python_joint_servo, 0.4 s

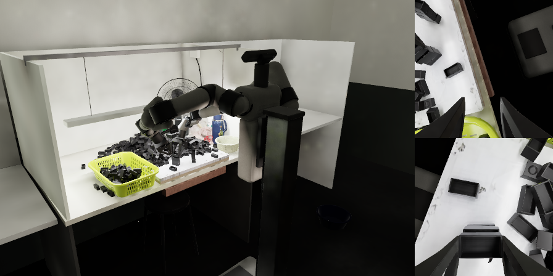R joints -48 -1 -56 -46 -10 3 -66, 505 86 70, -17 43 -89, 93 36 0, 41. L joints -13 88 -24 -121 12 -15 -59, 371 221 161, 0 -56 -83, -94 28 -19, 35. Camera -848 990 753, 72 -60 -34, -64 -77 0
right.servo_j([-0.843, -0.018, -0.969, -0.808, -0.178, 0.059, -1.158])
right.gripper.move(0.041)
left.servo_j([-0.225, 1.536, -0.419, -2.114, 0.208, -0.257, -1.026])
left.gripper.move(0.035)

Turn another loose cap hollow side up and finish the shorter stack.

right.servo_j([-0.836, -0.025, -0.961, -0.791, -0.190, 0.050, -1.157])
right.gripper.move(0.036)
left.gripper.move(0.037)
